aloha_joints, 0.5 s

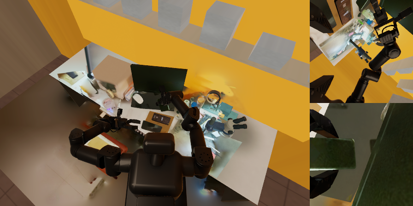R joints -74 -3 70 -34 -88 57 -25, 643 -34 21, 36 11 -93, 29 -96 0, 87. L joints -55 71 -87 -96 91 9 -67, 347 136 162, -9 -100 -1, -71 6 70, 108. Camera -182 -6 1334, 53 3 -85, 4 -100 -1
[-0.959, 1.241, -1.523, -1.682, 1.582, 0.150, -1.176, 1.00, -1.300, -0.058, 1.214, -0.601, -1.535, 0.996, -0.431, 0.80]

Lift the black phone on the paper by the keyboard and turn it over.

[-0.959, 1.241, -1.523, -1.682, 1.582, 0.150, -1.176, 1.00, -1.308, -0.088, 1.182, -0.659, -1.577, 1.035, -0.496, 0.64]
